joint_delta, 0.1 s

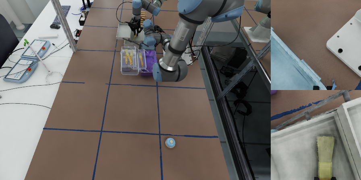R joints 31 -60 104 -94 109 -3, 393 -163 91, 0 -1 -100, 94 -35 0, 21. L joints -17 -133 -88 -111 -121 51, 208 -54 56, -32 -30 -90, -69 72 0, 16. Camera 380 1118 1009, 0 -56 -83, -100 -3 2

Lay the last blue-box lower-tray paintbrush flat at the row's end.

R520500560441514485479 L500500500500500500484
